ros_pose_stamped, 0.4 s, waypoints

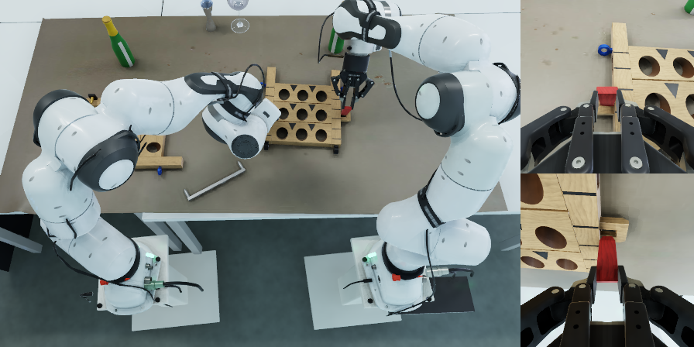R 463 -287 80, -61 9 -78, -6 -100 -7, 26. L 470 -4 56, 74 -10 -67, -8 -99 7, 25. Camera -228 -16 1160, 39 1 -92, -1 -100 -2
right_pose: {position: {x: 0.4629, y: -0.2866, z: 0.0803}, orientation: {x: -0.944, y: 0.019, z: 0.326, w: 0.041}}
right_gripper: {position: 0.0257}
left_pose: {position: {x: 0.4696, y: -0.0038, z: 0.0556}, orientation: {x: 0.912, y: -0.020, z: 0.406, w: 0.048}}
left_gripper: {position: 0.0254}

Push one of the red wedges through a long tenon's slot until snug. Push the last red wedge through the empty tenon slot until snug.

right_pose: {position: {x: 0.4637, y: -0.2875, z: 0.0772}, orientation: {x: -0.947, y: 0.018, z: 0.319, w: 0.037}}
right_gripper: {position: 0.0001}
left_pose: {position: {x: 0.4624, y: 0.0016, z: 0.0271}, orientation: {x: 0.921, y: -0.019, z: 0.388, w: 0.039}}
left_gripper: {position: 0.0001}
